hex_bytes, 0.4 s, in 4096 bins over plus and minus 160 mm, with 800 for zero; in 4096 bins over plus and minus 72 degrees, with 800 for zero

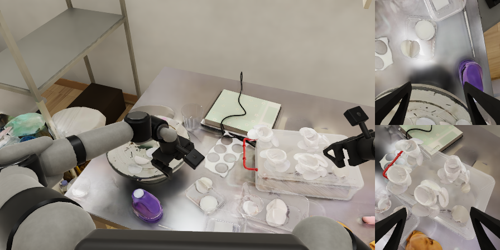R 418 652 561, -26 71 65, 93 -1 38, 90. L -49 726 554, 17 98 -7, -64 5 -77, 74. Camera 906, -2 70 71, 100 3 0

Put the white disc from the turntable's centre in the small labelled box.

80080080080080080000E6DD79D7E784782D6E4296
